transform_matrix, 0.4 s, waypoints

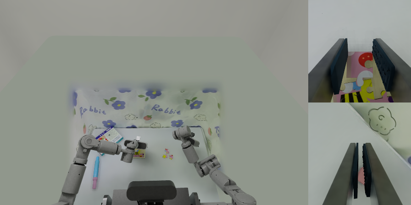R 521 -353 110, 27 -60 -75, -71 -65 26, 4. L 545 82 48, 52 -10 -85, -20 -98 0, 27. Camera -101 11 1239, 68 -4 -74, -3 -100 2
right matrix: 0.649 -0.712 0.268 0.521 -0.466 -0.650 -0.600 -0.353 0.602 0.265 -0.754 0.110; gripper: 0.004
left matrix: 0.832 -0.200 0.517 0.545 -0.171 -0.980 -0.103 0.082 0.527 -0.003 -0.850 0.048; gripper: 0.027

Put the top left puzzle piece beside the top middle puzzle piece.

left matrix: 0.805 -0.386 0.451 0.548 -0.328 -0.922 -0.205 0.040 0.495 0.017 -0.869 0.084; gripper: 0.022
